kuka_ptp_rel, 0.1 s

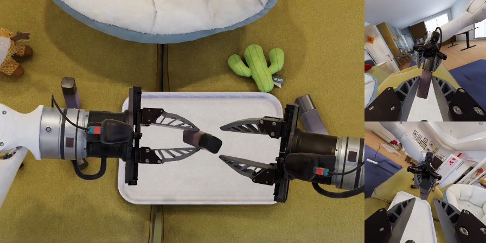R joints -85 -48 85 -72 21 -45 74, 431 -174 159, 30 93 -20, 80 -13 59, 43. L joints 61 -78 -63 -57 -10 -27 -75, 442 -110 161, -5 -99 -14, -94 10 -34, 25. Camera 117 -82 895, 44 -2 -90, -5 -100 0

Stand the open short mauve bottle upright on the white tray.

R: PTP_REL {A1 -0.01, A2 0.05, A3 0.03, A4 -0.01, A5 0.00, A6 -0.06, A7 0.02}
R: GRIP(43.7)
L: PTP_REL {A1 -0.74, A2 -0.34, A3 0.46, A4 1.45, A5 -0.87, A6 -1.34, A7 -0.85}
L: GRIP(11.1)
